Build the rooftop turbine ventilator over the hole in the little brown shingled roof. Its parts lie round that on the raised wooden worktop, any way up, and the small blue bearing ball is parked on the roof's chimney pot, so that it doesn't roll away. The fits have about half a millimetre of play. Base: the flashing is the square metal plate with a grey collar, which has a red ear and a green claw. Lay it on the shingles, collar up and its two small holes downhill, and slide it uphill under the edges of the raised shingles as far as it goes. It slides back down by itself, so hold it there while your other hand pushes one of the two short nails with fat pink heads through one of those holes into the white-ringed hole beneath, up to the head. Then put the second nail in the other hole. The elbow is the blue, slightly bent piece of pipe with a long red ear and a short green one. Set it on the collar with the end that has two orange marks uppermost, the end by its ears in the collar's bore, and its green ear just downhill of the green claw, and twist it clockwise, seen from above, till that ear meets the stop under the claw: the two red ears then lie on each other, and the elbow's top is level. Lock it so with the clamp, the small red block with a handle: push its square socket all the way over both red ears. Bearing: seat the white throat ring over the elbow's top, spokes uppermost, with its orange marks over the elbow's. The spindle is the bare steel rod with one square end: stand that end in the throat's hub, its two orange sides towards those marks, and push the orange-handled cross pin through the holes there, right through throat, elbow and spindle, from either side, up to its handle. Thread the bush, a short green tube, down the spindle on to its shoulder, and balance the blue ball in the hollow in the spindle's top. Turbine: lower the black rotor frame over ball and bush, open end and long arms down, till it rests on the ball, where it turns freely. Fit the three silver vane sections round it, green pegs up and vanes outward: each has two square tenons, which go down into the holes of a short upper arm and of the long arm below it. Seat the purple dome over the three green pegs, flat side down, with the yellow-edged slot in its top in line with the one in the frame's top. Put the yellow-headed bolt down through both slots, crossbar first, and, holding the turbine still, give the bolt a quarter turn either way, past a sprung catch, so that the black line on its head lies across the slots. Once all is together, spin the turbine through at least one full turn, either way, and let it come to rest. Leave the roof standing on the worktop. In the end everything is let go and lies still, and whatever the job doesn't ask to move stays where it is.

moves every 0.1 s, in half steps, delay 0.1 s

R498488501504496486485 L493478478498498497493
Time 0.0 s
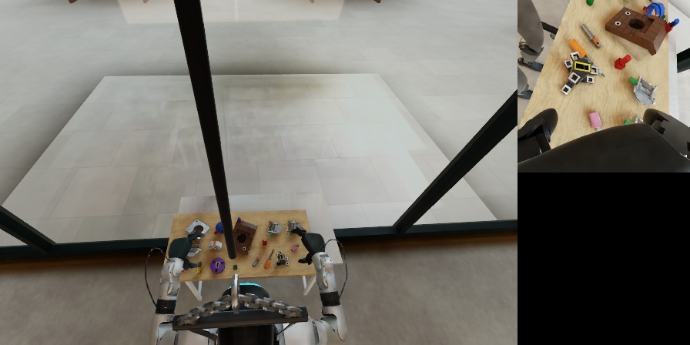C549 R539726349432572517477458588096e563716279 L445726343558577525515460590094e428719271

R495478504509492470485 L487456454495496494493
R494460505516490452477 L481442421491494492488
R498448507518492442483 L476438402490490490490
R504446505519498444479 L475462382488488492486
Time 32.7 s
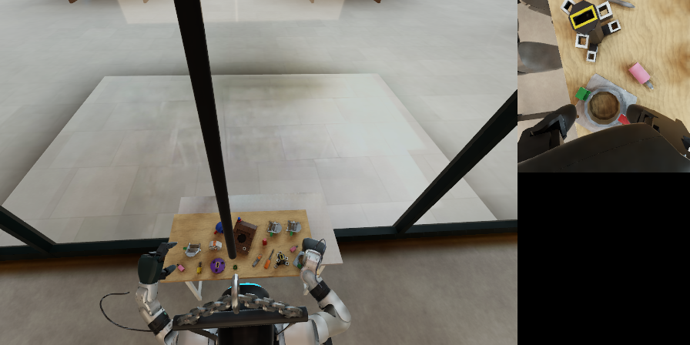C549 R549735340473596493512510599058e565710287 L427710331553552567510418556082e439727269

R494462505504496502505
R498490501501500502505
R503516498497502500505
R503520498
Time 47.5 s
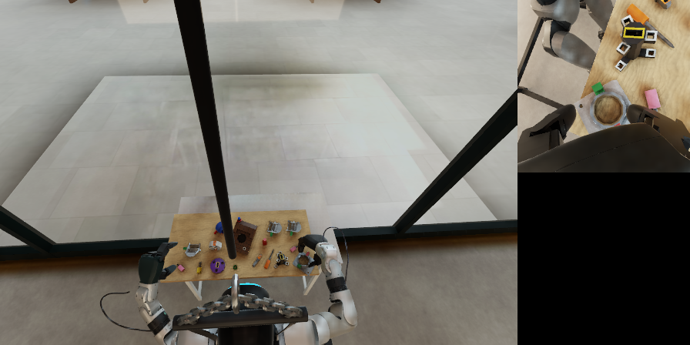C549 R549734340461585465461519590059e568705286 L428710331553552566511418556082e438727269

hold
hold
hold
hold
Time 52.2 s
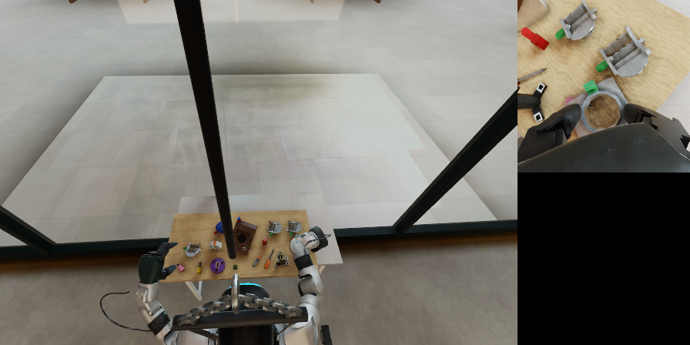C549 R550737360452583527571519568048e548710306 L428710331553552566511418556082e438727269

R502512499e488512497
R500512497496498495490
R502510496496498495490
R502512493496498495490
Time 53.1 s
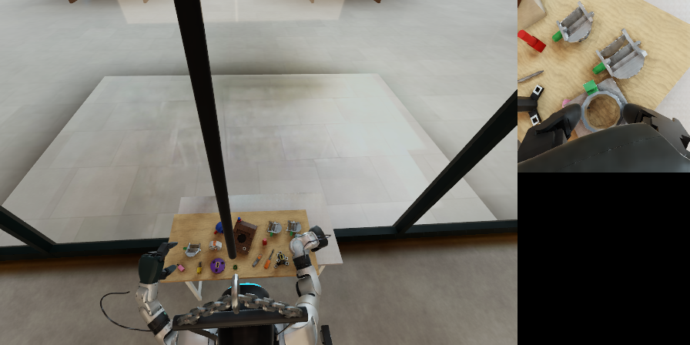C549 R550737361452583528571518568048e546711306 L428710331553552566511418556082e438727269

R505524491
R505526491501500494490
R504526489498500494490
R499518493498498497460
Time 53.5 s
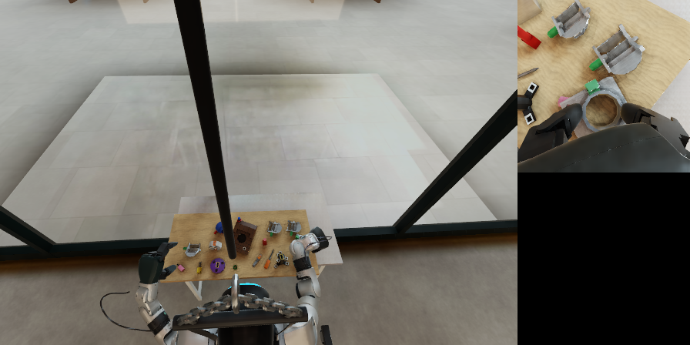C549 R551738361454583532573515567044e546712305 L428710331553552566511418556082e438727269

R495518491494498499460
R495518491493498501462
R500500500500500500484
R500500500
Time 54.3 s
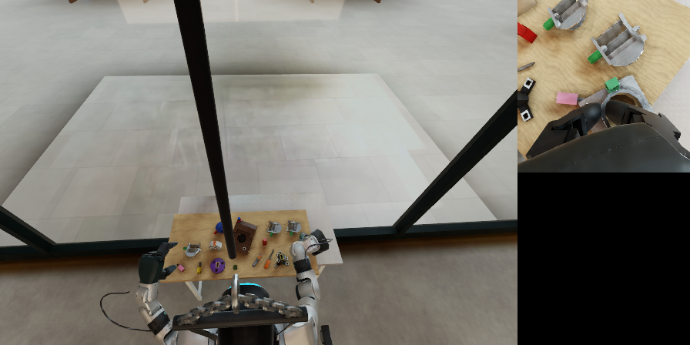C549 R552741359454583530573517566003e546713304 L428710331553552566511418556082e438727269

R498490501
R497482502
R497476502
R500472503
R502462503500500497514
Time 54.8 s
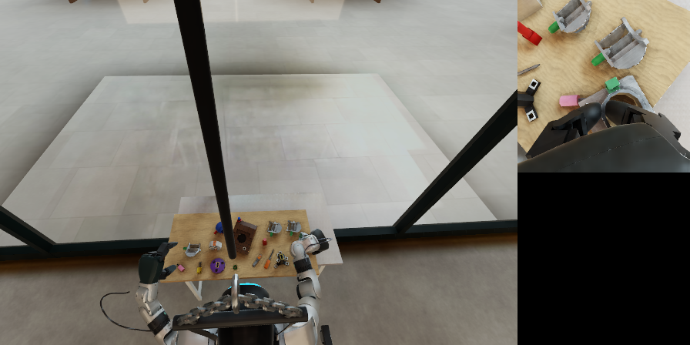C549 R551738359453583529573518566003e547711305 L428710331553552566511418556082e438727269

R502452503500500497514
R504446502502500496516e509478511
R502448499502500499513e507482509
R500466500502500499511
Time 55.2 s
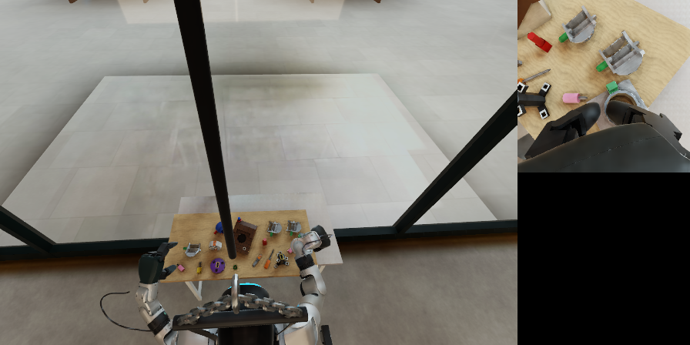C549 R551731359453583529572518567009e550708306 L428710331553552566511418556082e438727269

R505480503502502496508
R504494502500502497507
R504494502500502497506
R501494502502500499505
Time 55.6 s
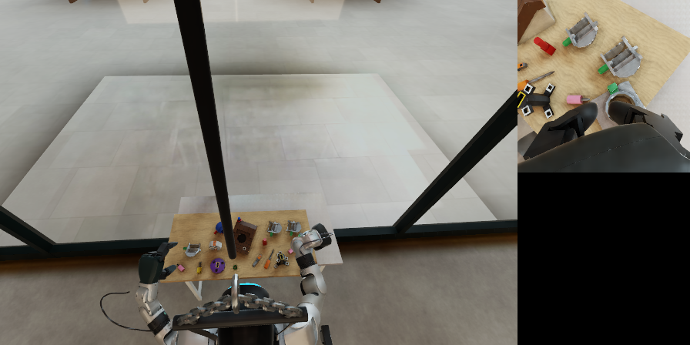C549 R551729359453583529572517567012e550708307 L428710331553552566511418556082e438727269

R502494503502500499505
R504496502502500499505
R504496502502500499505
R503498500500500500505
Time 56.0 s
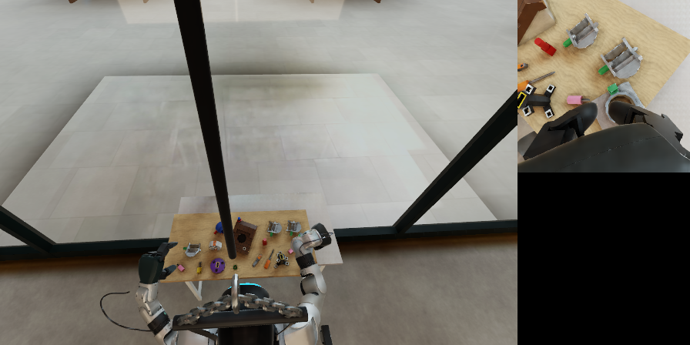C549 R551728359453583529572517567013e550707307 L428710331553552566511418556082e438727269

R501498502500500500505
R500500500500500500505
R500500500500500500505
R500502500500500500505
R500502500500500500505
R497504492495486504508 L499480498504500502500
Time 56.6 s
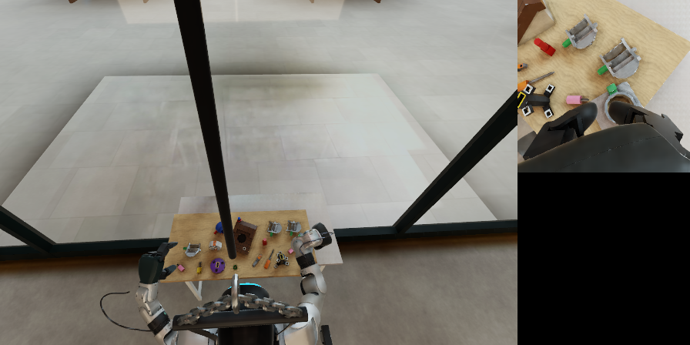C549 R552728359454583530573516567013e550708306 L428710331553552566511418556082e438727269

R490508485489472509508 L499460498507502502500
R479518476487452516511 L499482498503500500500
R472524471486442518510 L499516498498496497500
R467524468494434518512 L499526498496496498500
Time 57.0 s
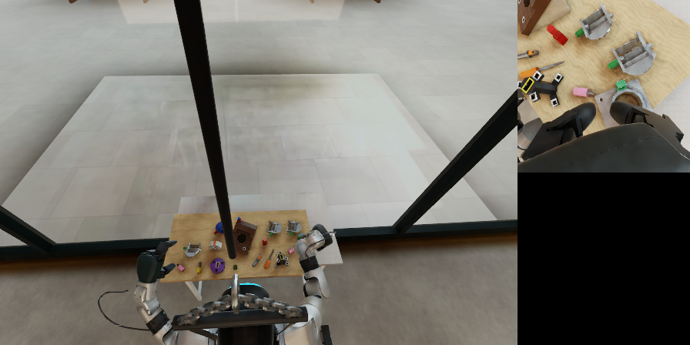C549 R550731355444582512555526579018e553710302 L428708331553551567511417555082e437727269

R465518469504432518511 L498516501
R458508470514430517513
R456502471519432518511
R451494470528434519512
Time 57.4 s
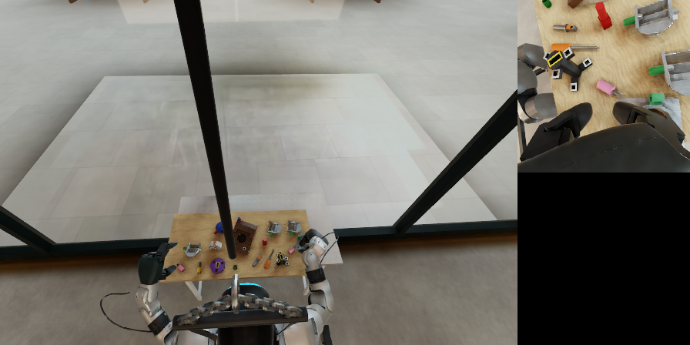C549 R545735349437577491518526595026e556715294 L428710331553552567510418556082e438727268

R448490470533438520510
R444490471533448520509
R442490472533454520507
R445500475525468516506
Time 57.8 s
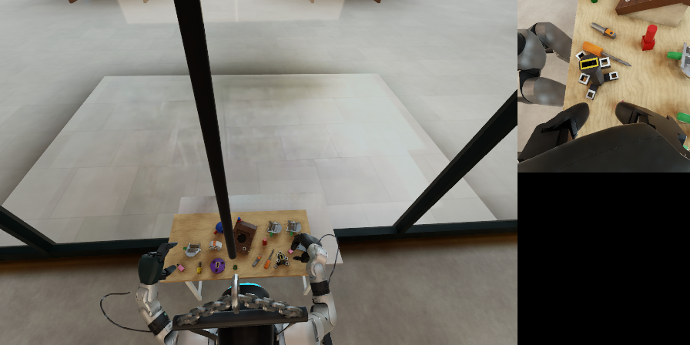C549 R537735343434574483485509599031e557719287 L427710331552553567510418556082e438727268

R448508480518476514505
R466506489510488510505
R481504492503494508505
R491500495501496504505
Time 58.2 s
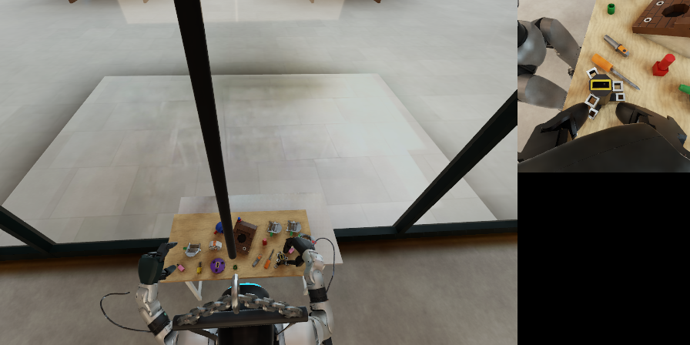C549 R531736342433572484477500597032e555721283 L427710331552553567511418556082e438727268

R492500493499498506505
R492500493499498506505
R493500495499498506505
R495500497
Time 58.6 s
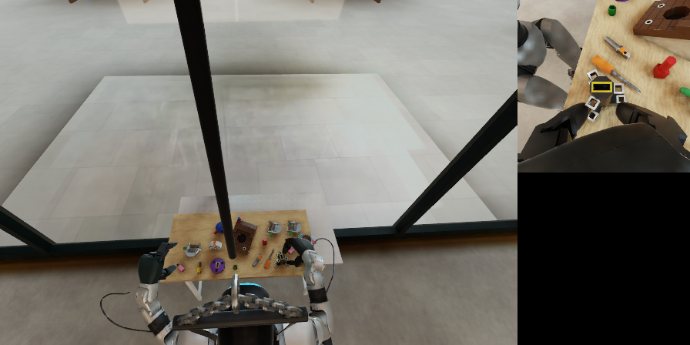C549 R531736341432571483476500597032e555721283 L427710331552553567511418556082e438727268

hold
hold
hold
hold
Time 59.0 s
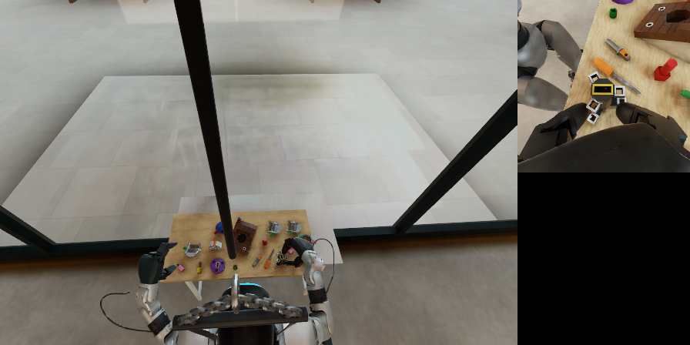C549 R530737341431571483475500597032e555722283 L427710331552553567511418556082e438727268

R493508498
R488514497
R485516497
R488514497
R490514497
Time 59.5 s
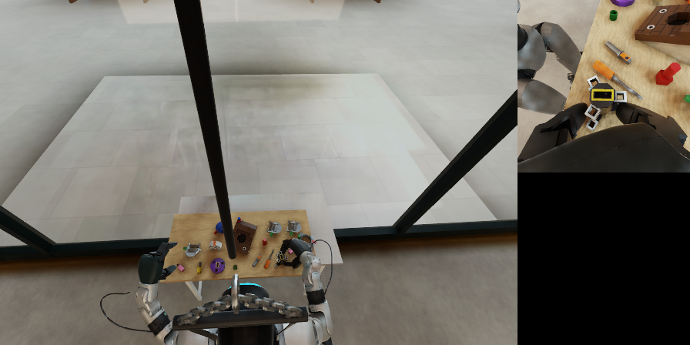C549 R528738340430569482475499597032e554722282 L427710331552553567511418556082e438727268

R490516497
R489516496
R489516496
R493510498
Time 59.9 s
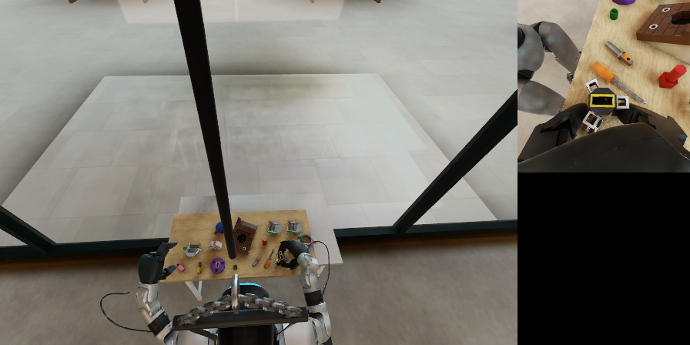C549 R526741340430569483475499597032e553723281 L427710331552553567511418556082e438727268

R497506500
hold
hold
R500504500500500497466
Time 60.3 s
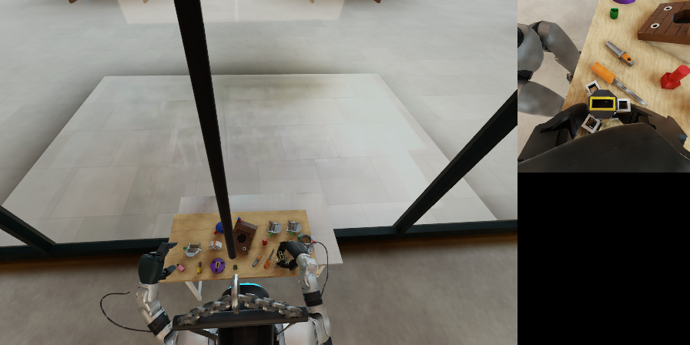C549 R525741340430570483475499597032e552724281 L427710331552553567511418556082e438727268

R500504500500500497466
R500502500499500498478
R502502499499500498482
R502502499499500498482
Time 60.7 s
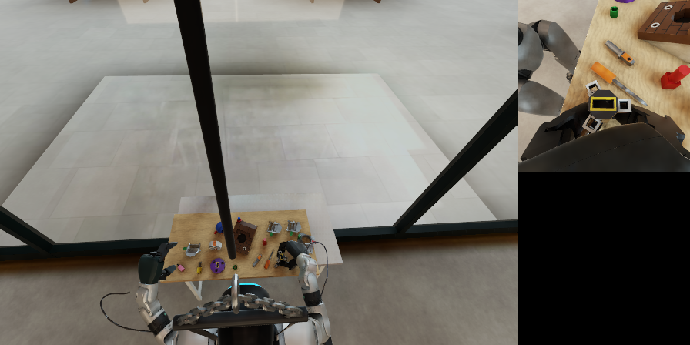C549 R525741340431570483475499597022e552724281 L427710331552553567511418556082e438727268

R500502500499500498482
hold
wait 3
R502488499
R502476499
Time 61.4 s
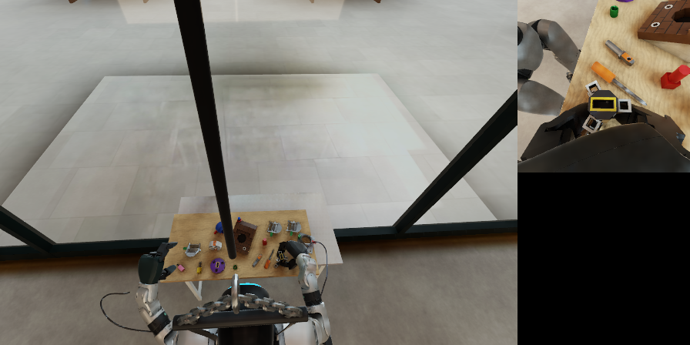C549 R525741340431570483475500597022e552723281 L427710331552553567511418556082e438727268

R509454498498512497490
R516436500501526494490
R526450497499546493490
R532472495501560494490
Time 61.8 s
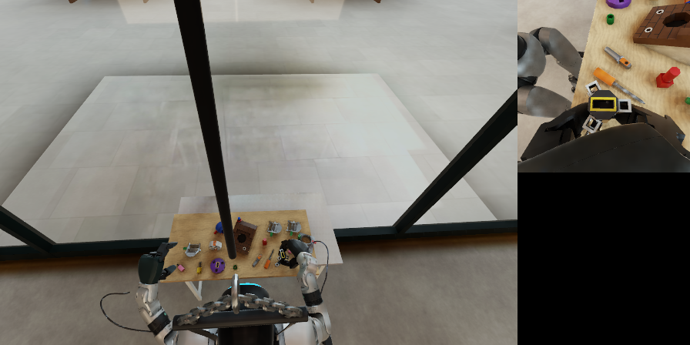C549 R527734339432572489488503599022e552723282 L427710331552553567511418556082e438727268

R532492492502568499490
R533498490504570502490
R534502485508570504490
R533504484511568504490
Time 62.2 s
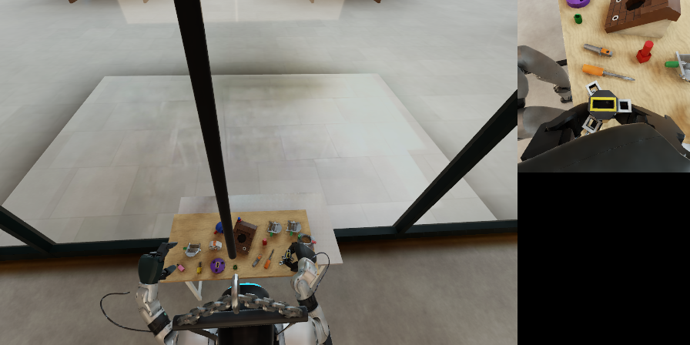C549 R532734337433572517528503596022e550725280 L427710331552553567511418556082e438727268

R524516486508550501490
R517526492506534498490
R510526497503516498490
R504522499500506497490e472512481
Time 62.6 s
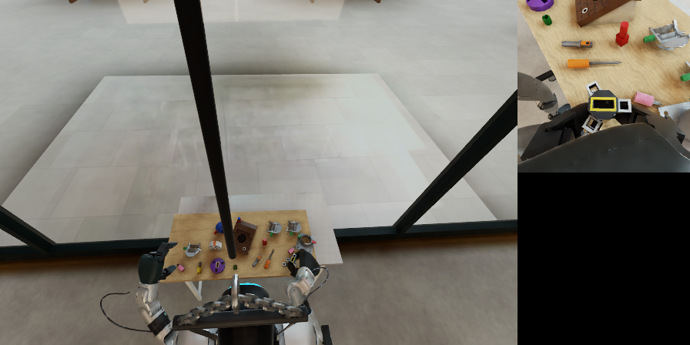C549 R536737335439570536551500586022e545728276 L427710331552553567511418556082e438727268

R501514502e480508488
R500508500
R506500501
hold
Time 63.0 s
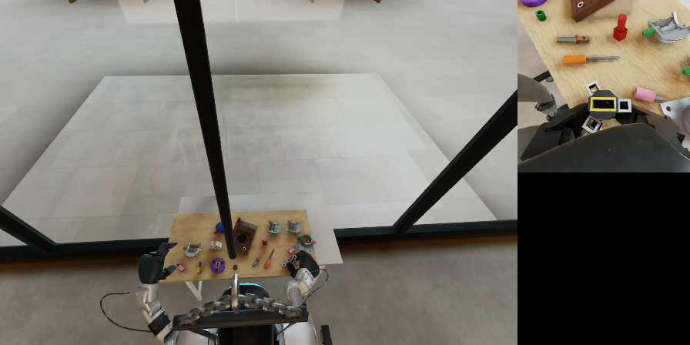C549 R535739335439570536551501586022e542729274 L427710331552553567511418556082e438727268

hold
hold
hold
R500506500
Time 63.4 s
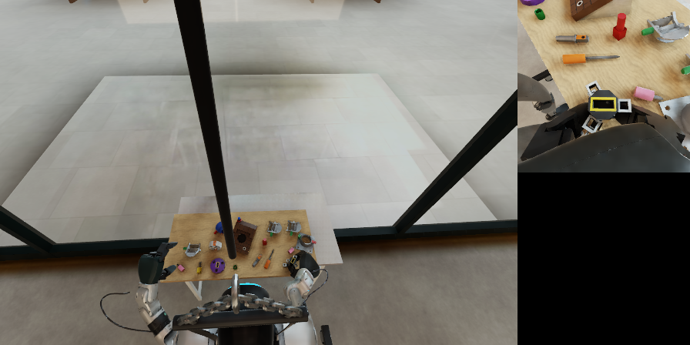C549 R536739335439571536551500586022e542729274 L427710331552553567511418556082e438727268

R502510499
R502514499
R502514499
R500510500
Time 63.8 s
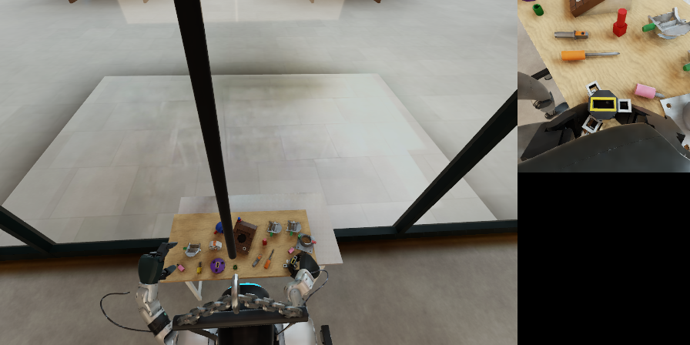C549 R536741335440571536551500586022e542729273 L427710331552553567511418556082e438727268

R500504500
hold
hold
R498502501501498502520
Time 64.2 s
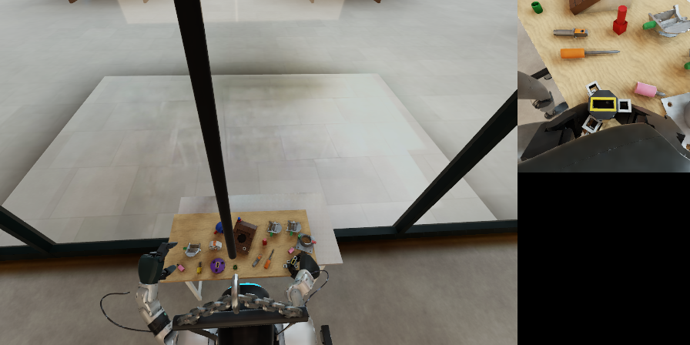C549 R536741335440571536551500586022e541729273 L427710331552553567511418556082e438727268

R498502501501500502520
R497502500501500502516
R499500498500500500511
R500500500500500500508
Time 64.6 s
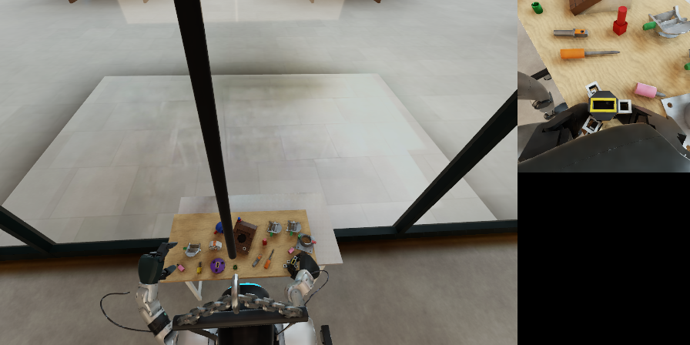C549 R536741335439571536551499586029e541729272 L427710331552553567511418556082e438727268

R500500500500500500507
R500500500500500500506
R500500500500500500505
R500500500500500500505
R500500500500500500505
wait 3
R508490497
R517482492
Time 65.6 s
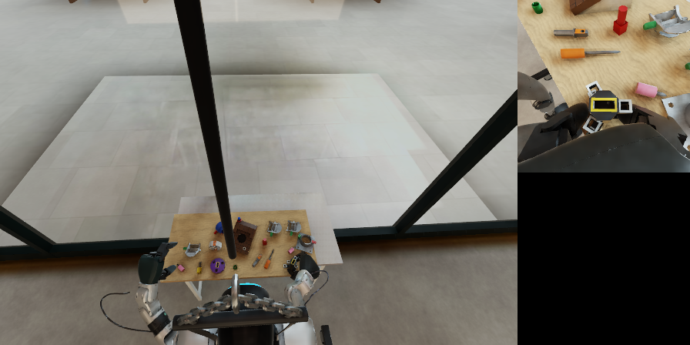C549 R536741335439571536551500586032e542729272 L427710331552553567511418556082e438727268

R524470486
R532464482
R533466500500490487500
R531470516500478477500
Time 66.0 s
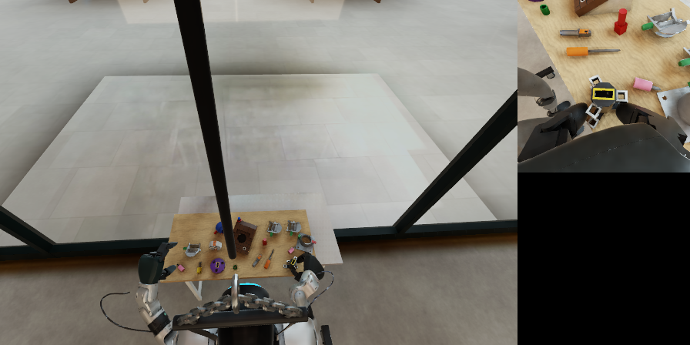C549 R541736333440572534549500587032e548727273 L427710331552553567511418556082e438727268

R535474534495462465500
R537482540490454462500
R540482545489450460496
R540482545489448460500
